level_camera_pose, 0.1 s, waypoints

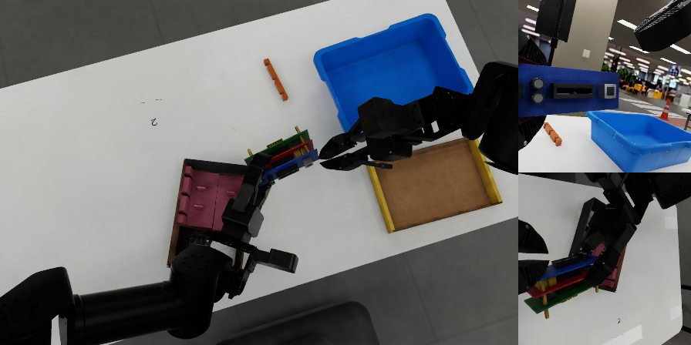R 123 773 213, -66 74 -13, -19 0 98, 7. L 14 858 229, 37 6 93, 19 97 -14, 45. Camera 1024, 0 97 24, 100 0 0
R531693303434574487481500598007 L503715307537506593519597486045

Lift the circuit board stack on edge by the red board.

R524696302434574487481501598011 L506714300557500582499600500032
